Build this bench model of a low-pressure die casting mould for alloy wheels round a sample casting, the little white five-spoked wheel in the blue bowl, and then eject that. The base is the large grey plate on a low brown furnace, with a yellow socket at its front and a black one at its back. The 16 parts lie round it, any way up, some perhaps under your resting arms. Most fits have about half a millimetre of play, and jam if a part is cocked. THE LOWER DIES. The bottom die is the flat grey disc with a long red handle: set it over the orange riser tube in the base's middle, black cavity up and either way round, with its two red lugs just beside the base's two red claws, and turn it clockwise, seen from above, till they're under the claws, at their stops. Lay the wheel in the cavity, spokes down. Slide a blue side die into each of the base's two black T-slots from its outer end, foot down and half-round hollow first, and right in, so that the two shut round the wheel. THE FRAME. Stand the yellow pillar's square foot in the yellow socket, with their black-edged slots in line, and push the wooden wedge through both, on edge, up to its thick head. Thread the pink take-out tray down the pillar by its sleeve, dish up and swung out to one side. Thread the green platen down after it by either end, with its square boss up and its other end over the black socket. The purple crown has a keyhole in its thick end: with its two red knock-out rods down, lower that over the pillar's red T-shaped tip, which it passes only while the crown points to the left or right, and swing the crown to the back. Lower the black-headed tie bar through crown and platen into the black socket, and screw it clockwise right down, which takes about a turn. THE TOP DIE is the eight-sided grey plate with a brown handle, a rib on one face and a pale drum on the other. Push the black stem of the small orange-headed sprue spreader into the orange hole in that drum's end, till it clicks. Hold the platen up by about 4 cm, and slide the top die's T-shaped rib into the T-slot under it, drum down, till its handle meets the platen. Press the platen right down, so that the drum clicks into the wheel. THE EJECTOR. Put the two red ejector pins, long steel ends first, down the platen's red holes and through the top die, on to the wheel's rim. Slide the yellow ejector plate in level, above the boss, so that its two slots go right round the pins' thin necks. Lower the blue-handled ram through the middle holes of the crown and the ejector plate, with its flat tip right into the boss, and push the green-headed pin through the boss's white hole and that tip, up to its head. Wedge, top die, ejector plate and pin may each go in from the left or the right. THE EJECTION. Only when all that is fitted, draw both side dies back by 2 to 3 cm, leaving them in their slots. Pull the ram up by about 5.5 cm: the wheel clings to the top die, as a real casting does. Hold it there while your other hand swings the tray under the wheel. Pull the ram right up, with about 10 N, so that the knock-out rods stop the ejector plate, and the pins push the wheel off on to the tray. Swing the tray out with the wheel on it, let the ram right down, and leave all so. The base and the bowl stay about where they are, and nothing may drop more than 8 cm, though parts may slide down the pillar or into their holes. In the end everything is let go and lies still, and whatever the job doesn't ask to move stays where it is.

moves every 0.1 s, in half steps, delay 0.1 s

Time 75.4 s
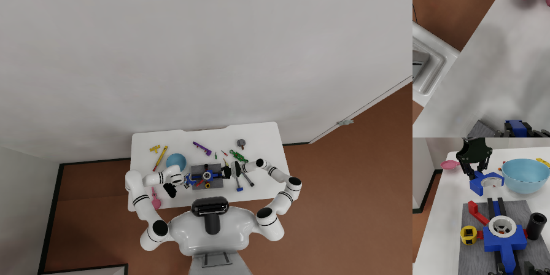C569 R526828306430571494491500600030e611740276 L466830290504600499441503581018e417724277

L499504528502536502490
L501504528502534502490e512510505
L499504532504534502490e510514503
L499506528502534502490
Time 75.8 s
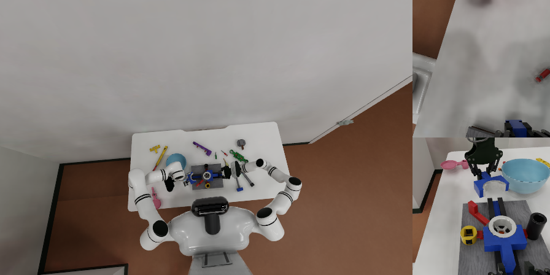C569 R526828306430571494491500600030e611740276 L466831296502600500467501594018e420724279

L497506526500532502490
L500502518500518502490
L500502516502514502490
L500504516502520502490
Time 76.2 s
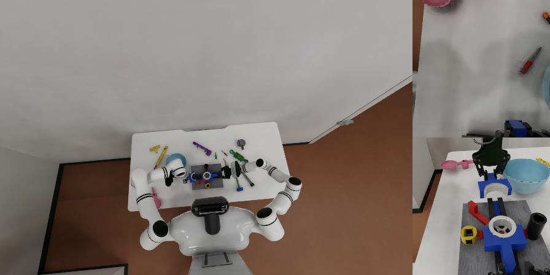C569 R526828306430571494491500600030e611740276 L465832299500600500484500599018e422725280

L501502514502512500490
L503504508e500516496
L506510505e502520496
L506514503498500500490
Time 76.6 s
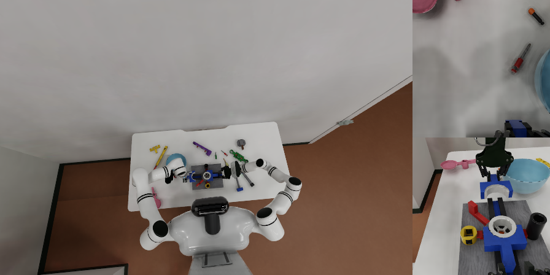C569 R526828306430571494491500600030e611740276 L465834301500600500490500599018e423726280

L506514505
L504508504
L502502504
L500498504
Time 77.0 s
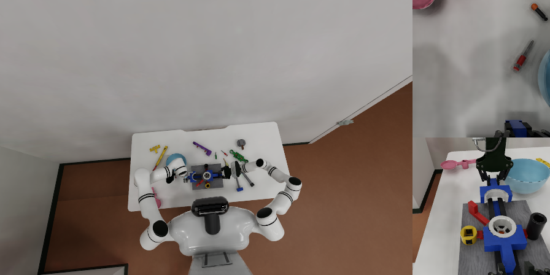C569 R526828306430571494491500600030e611740276 L466835301500600499490501600018e424728280

L500498504
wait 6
L504508502502502500490
L508516501
L506516497
L508510497
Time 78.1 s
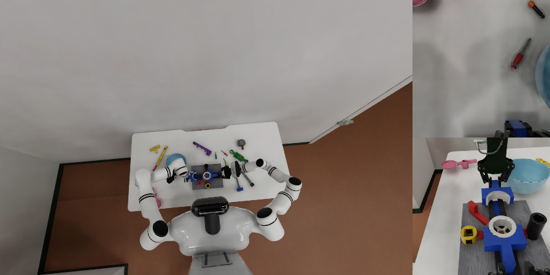C569 R526828306430571494491500600030e611740276 L467837302500600501491499600018e425729281

L510508497
L510506497e502516496
L508504499e502514496
L512504499
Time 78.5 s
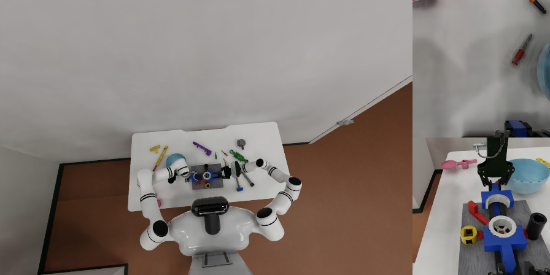C569 R526828306430571494491500600030e611740276 L469838302499600501491499600018e427731281

L514502499
L510500501
L504500500
hold
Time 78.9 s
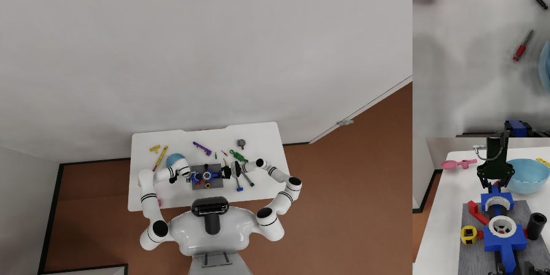C569 R526828306430571494491500600030e611740276 L470838301500600500491500600018e428732281

hold
L516500502
L530500503
L538500504
L536500504
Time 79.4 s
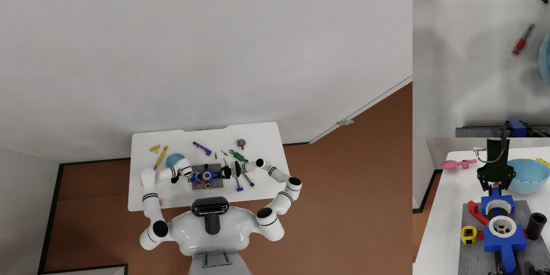C569 R526828306430571494491500600030e611740276 L474838302500600500491500600018e431733282

L536500504
L534500503
L524500502
L518500502
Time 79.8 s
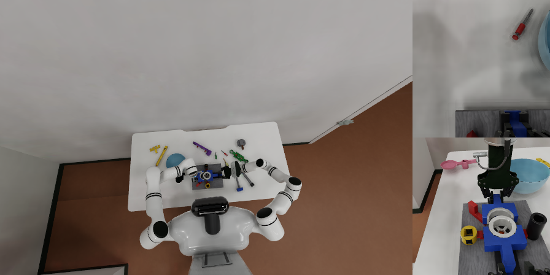C569 R526828306430571494491500600030e611740276 L481838302500600500491500600018e437734283

L516500502
L518500502
L514500501
L514500501
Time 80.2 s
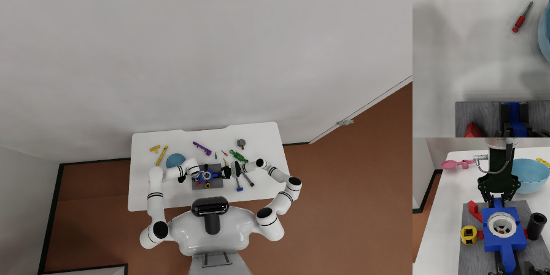C569 R526828306430571494491500600030e611740276 L484838303500600500491500600018e440734284

L514500501
L514500501
L506500501
hold
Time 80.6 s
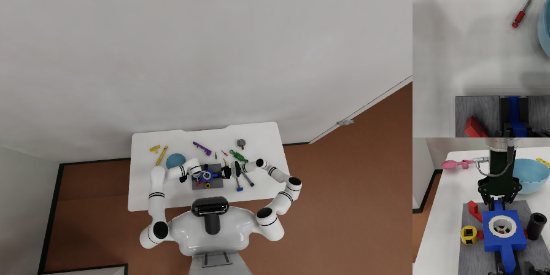C569 R526828306430571494491500600030e611740276 L486838303499600500491500600018e442734284

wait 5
L502500500500500498514
L502500500500500498513
L502500500500500500511
L492502497
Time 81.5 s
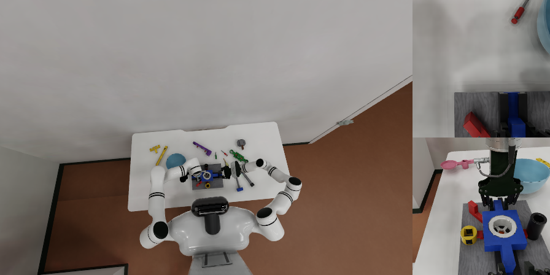C569 R526828306430571494491500600030e611740276 L487838303501600501491499600029e442734284

L494500497
L496500500
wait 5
L500480500
L500460500
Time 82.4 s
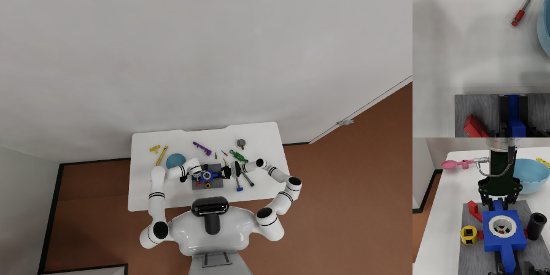C569 R526828306430571494491500600030e611740276 L486838303500600500491500600030e441733284

L500448502502498498500
L496446504
L479462508504492496500
L464480515509484495500
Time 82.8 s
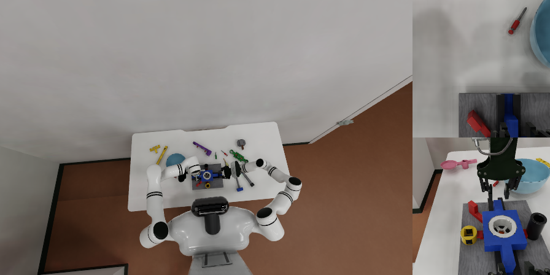C569 R526828306430571494491500600030e611740276 L485828303500600501489499599030e437728285

L444492519509478495500
L436496520511476493500
L446498517509480495500
L446498513507480493500
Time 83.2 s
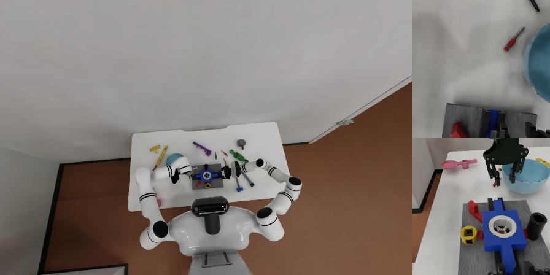C569 R526828306430571494491500600030e611740276 L472826308503600509473492596030e424726281

L442496520509476491500
L442496516509478493500
L446496517509478493500e446504459
L440496520509476491500
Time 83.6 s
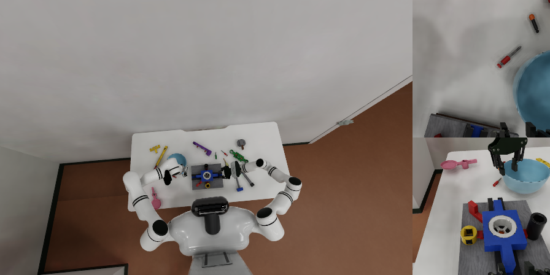C569 R526828306430571494491500600030e611740276 L461825311506599516458488590030e413725274

L444498517507478491500
L442498516509478491500
L438496520509476489500
L442496516507478491500
